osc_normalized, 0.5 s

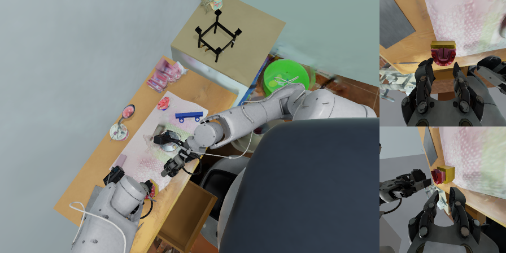R 316 25 182, 38 76 -53, -24 -48 -85, 25. L 354 118 196, 0 0 -100, -28 -96 0, 44. Camera 228 -7 972, 10 -22 -97, -90 -43 0

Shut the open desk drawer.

[-0.011, -0.115, 0.142, -0.079, 0.029, 0.001, 0.57, -0.160, 0.030, -0.059, -0.007, -0.042, -0.002, 0.37]
